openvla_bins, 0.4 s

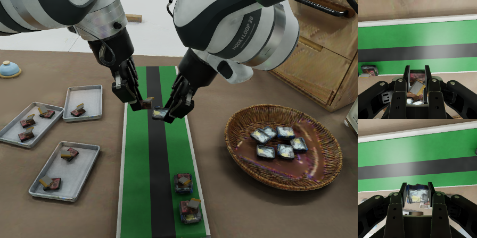R -21 -15 627, -46 65 60, -2 67 -74, 36. L -94 -38 609, 24 73 64, -4 -65 76, 25. Camera 516, 3 -75 -66

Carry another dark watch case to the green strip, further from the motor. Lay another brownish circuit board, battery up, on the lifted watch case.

124 128 129 127 123 124 0 132 128 128 128 129 128 0
